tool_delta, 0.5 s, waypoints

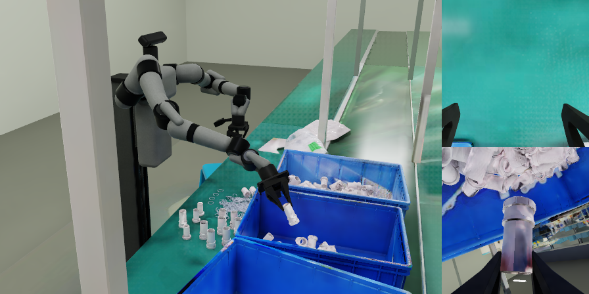R 193 640 1248, 39 55 -74, 91 -34 22, 24. L 77 708 1989, 1 100 -1, 32 1 95, 89. Camera 848, 0 34 94, 100 0 0

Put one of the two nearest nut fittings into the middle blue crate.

R531491522502497504489
